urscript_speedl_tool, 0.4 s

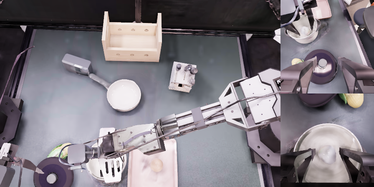R -94 790 144, -30 95 -5, -16 0 99, 52. L -259 697 76, 68 73 -9, -20 6 -98, 42. Camera 823, 2 90 43, 100 -2 0

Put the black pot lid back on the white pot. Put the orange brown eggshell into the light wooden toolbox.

speedl(in_tool([0.023, 0.003, -0.057, 0.00, 0.01, 0.00]), a=5) # right
rq_move(1) # right
speedl(in_tool([-0.033, -0.019, 0.041, 0.10, -0.93, 0.84]), a=5) # left
rq_move(35) # left
